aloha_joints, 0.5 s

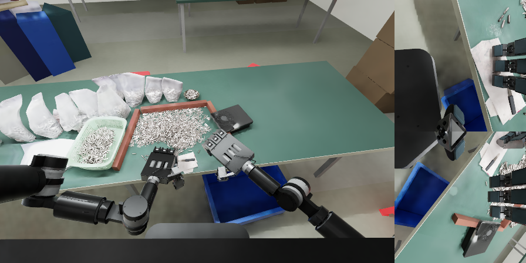R joints 98 -65 -115 -87 37 1 -36, 438 -94 109, 15 -16 -98, -99 -6 -14, 80, tips -110 -53 139, -135 -143 137, -109 -162 137, -85 -182 129. L joints -116 -72 -2 88 47 -87 83, 411 101 32, -22 -6 -97, 84 50 -22, 87, tips -112 50 140, -138 148 135, -114 169 132, -88 188 129. Torso joints 13. Base. Camera 43 0 808, 63 0 -77, 0 -100 0
[-2.030, -1.252, -0.041, 1.540, 0.819, -1.518, 1.450, 0.76, -0.112, 0.050, 0.140, -0.138, 0.148, 0.135, -0.114, 0.169, 0.132, -0.088, 0.188, 0.129, 1.712, -1.142, -2.001, -1.512, 0.641, 0.026, -0.631, 0.71, -0.110, -0.053, 0.139, -0.135, -0.143, 0.137, -0.109, -0.162, 0.137, -0.085, -0.182, 0.129, 0.013, 0.000, 0.000, 0.000]

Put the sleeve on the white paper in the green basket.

[-2.057, -1.245, -0.061, 1.492, 0.797, -1.457, 1.429, 0.62, -0.112, 0.055, 0.138, -0.126, 0.134, 0.135, -0.102, 0.154, 0.132, -0.078, 0.174, 0.130, 1.712, -1.142, -2.001, -1.512, 0.641, 0.025, -0.631, 0.70, -0.110, -0.053, 0.139, -0.134, -0.142, 0.137, -0.109, -0.162, 0.137, -0.085, -0.182, 0.129, 0.013, 0.000, 0.000, 0.000]
